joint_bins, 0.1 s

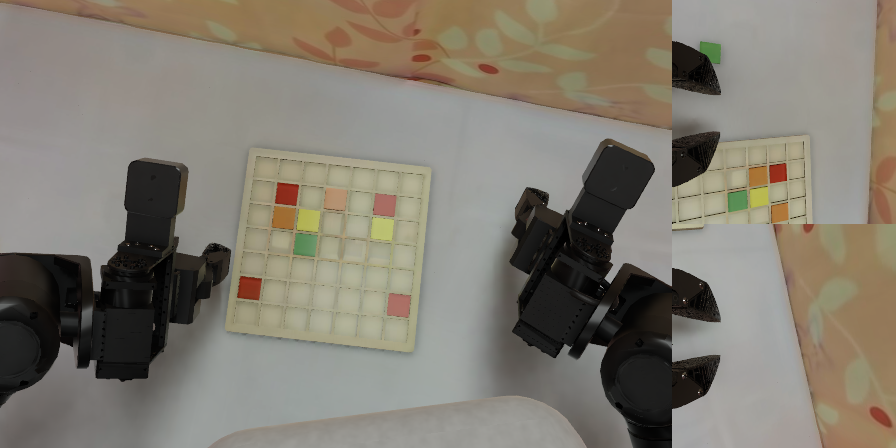R joints 3 -21 17 -121 -75 47 -75, 401 -191 67, 52 -16 -84, -31 -95 -1, 33. L joints 15 39 -10 -132 91 56 68, 301 205 60, 42 -2 -91, -3 -100 1, 37. Camera 169 27 1013, 18 3 -98, 14 -99 0

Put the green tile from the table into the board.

128 128 128 128 128 128 128 93 135 134 135 127 125 126 119 102
